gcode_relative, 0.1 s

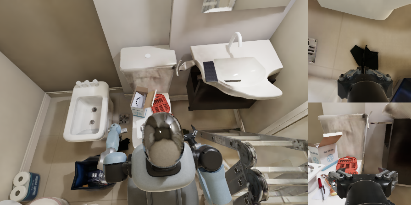R 294 -208 572, 95 15 -27, 15 -99 -1, 104. L 383 344 121, 0 3 -100, -99 -14 0, 9. Camera -127 33 1694, 50 -3 -87, -10 -99 -2

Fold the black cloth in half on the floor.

T2 G91 G1 X2.4 Y0.4 Z-2.3 A0.0 B0.0 C0.0 S0.0
